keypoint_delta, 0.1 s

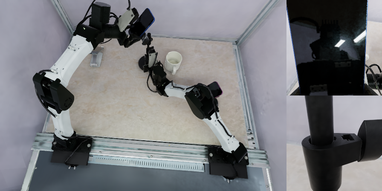R 33 800 571, -30 3 95, 95 0 30, 16. L -32 579 543, 80 46 40, 40 9 -91, 72. Camera 883, 1 93 37, 100 -1 0

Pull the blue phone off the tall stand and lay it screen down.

R500500500515500505485500495 L498493498486494539519500465
